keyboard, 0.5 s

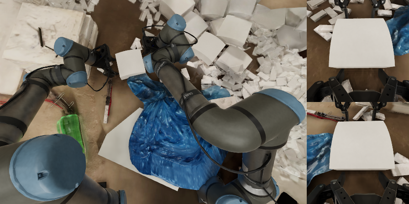R -23 760 387, -49 86 -13, -24 1 97, 87. L -196 758 344, 48 87 12, 24 0 -97, 87. Camera 789, 3 98 17, 100 -3 0

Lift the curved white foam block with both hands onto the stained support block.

R> a4 s1 L> d5 w1
